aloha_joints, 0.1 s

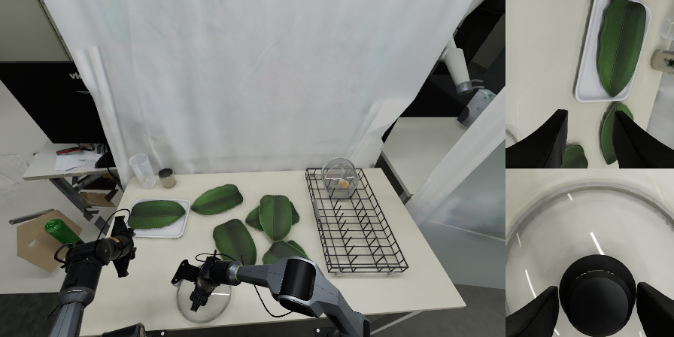R joints 67 125 -84 -1 38 1, 165 137 48, 9 24 -97, 94 -35 0, 61. L joints 13 54 -41 -6 46 -84, 243 345 234, 56 10 -82, 81 14 57, 35. Camera -98 -7 913, 70 -3 -72, -2 -100 3
[0.223, 0.940, -0.712, -0.100, 0.807, -1.462, 0.35, 1.170, 2.186, -1.465, -0.012, 0.669, 0.011, 0.61]

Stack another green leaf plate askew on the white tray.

[0.223, 0.940, -0.712, -0.100, 0.807, -1.462, 0.36, 1.167, 2.137, -1.474, -0.009, 0.731, 0.012, 0.62]
